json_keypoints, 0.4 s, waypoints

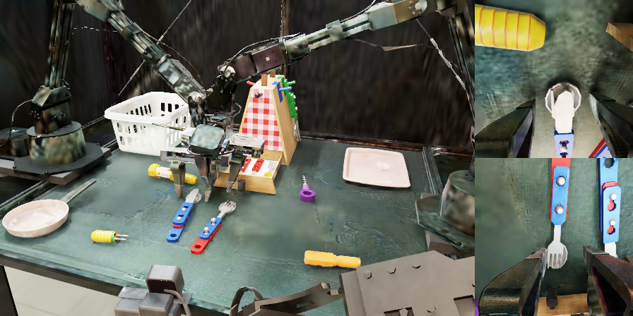R -97 -2 87, -11 7 -99, -5 100 8, 35. L -34 85 14, -21 -4 -98, 18 -98 0, 50. Camera -727 -251 432, 87 29 -40, 32 -95 0
{"right": {"points": [-84.3, -10.4, 205.6, -95.6, -28.9, 84.4, -98.5, 25.7, 88.8]}, "left": {"points": [-9.4, 89.3, 131.8, -28.3, 50.5, 14.5, -40.6, 119.1, 14.5]}}

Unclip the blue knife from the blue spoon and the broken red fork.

{"right": {"points": [-130.3, 69.1, 200.5, -125.1, 41.1, 80.7, -135.2, 95.6, 80.3]}, "left": {"points": [-9.3, 89.3, 131.8, -28.1, 50.1, 14.5, -40.6, 119.4, 14.5]}}
